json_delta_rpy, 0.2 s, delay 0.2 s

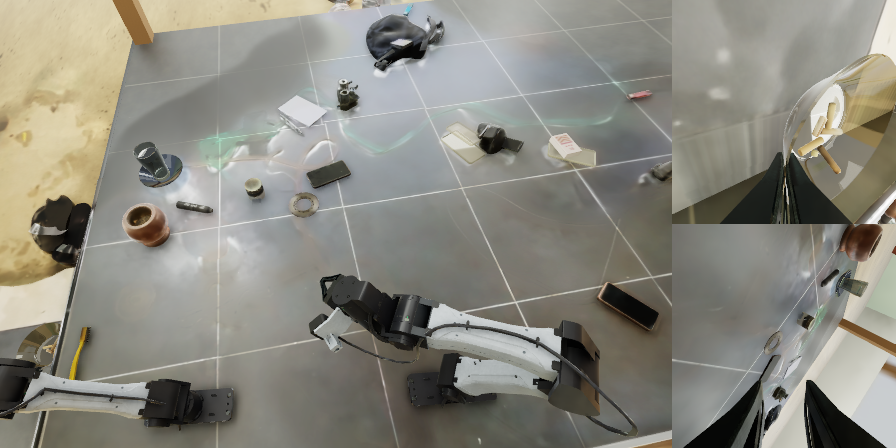R 199 -39 303, 65 50 -57, 20 62 76, 30. L 121 756 60, 54 -4 -84, 83 16 53, 4. Camera -121 -50 1047, 54 -2 -84, -7 -100 -2

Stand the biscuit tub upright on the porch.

{"right": {"grip": 0.31}, "left": {"position": {"x": 3.4, "y": -29.5, "z": 24.7}, "rotation": {"roll": 0.5, "pitch": -0.2, "yaw": -3.8}, "grip": 0.00}}
